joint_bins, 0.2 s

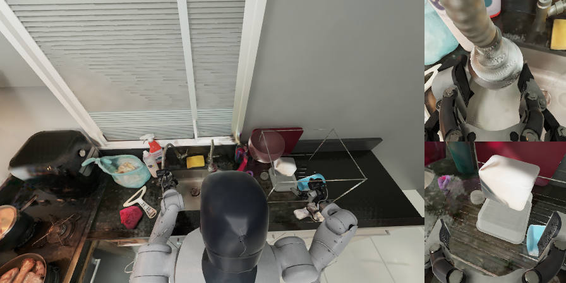R joints -95 -69 150 -119 -14 -47 73, 357 -453 188, 90 35 -27, 37 -93 2, 121. L joints 85 -69 -78 -132 98 34 -71, 450 300 126, 82 32 -47, 31 -95 -9, 62. Camera -51 41 1078, 63 -2 -77, -4 -100 -1

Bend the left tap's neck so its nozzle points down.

128 128 128 128 128 128 128 255 128 128 129 128 130 129 127 214
